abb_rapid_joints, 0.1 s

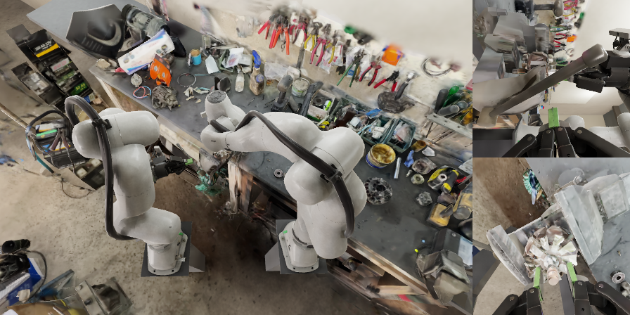R joints 101 4 -59 -130 4 132 11, 386 46 199, 0 -1 -100, 49 -87 1, 37. L joints -14 24 42 -158 -81 73 80, 322 195 168, 28 -96 2, 15 6 99, 0. Camera -198 -9 1207, 46 -1 -89, -2 -100 0
T_ROB_R: MoveAbsJ [101.0,3.7,-58.5,-129.8,3.6,131.7,11.4], vmax, fine, tool0;
T_ROB_R: g_MoveTo 36.8;
T_ROB_L: MoveAbsJ [-13.7,23.7,42.3,-158.1,-81.3,73.0,80.4], vmax, fine, tool0;
T_ROB_L: g_MoveTo 0.0;

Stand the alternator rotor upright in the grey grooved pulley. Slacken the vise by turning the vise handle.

T_ROB_R: MoveAbsJ [100.6,4.8,-58.1,-130.1,5.2,132.7,10.2], vmax, fine, tool0;
T_ROB_R: g_MoveTo 36.4;
T_ROB_L: MoveAbsJ [-12.8,26.6,40.3,-157.2,-82.4,70.3,81.4], vmax, fine, tool0;
